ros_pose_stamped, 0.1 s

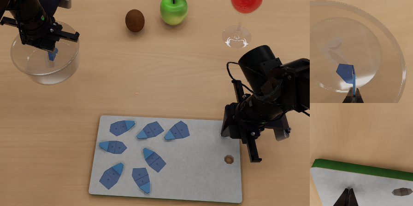R 309 -116 24, 1 36 -93, -99 -11 -5, 0. L 494 278 82, 13 -1 -99, -28 -96 -3, 1. Camera 3 2 722, 48 4 -88, 2 -100 -4
right_pose: {position: {x: 0.3091, y: -0.1155, z: 0.0240}, orientation: {x: -0.736, y: 0.651, z: 0.119, w: 0.141}}
right_gripper: {position: 0.0000}
left_pose: {position: {x: 0.4943, y: 0.2776, z: 0.0824}, orientation: {x: -0.988, y: 0.142, z: -0.066, w: 0.004}}
left_gripper: {position: 0.0012}

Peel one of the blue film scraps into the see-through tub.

right_pose: {position: {x: 0.3083, y: -0.1164, z: 0.0101}, orientation: {x: -0.741, y: 0.650, z: 0.111, w: 0.130}}
left_pose: {position: {x: 0.4935, y: 0.2750, z: 0.0915}, orientation: {x: -0.988, y: 0.141, z: -0.067, w: 0.003}}
left_gripper: {position: 0.0415}
